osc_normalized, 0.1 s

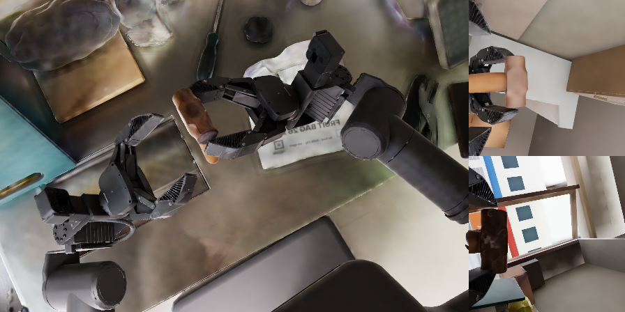R 369 -10 308, 10 89 45, 96 2 -26, 78. L 362 12 277, 16 -86 48, -97 -3 26, 108. Camera 202 11 944, 15 -8 -99, -46 -89 0

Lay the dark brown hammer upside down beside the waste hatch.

[0.000, 0.000, 0.000, 0.000, 0.000, 0.000, 0.31, 0.000, 0.002, -0.001, 0.000, 0.000, 0.000, -1.00]
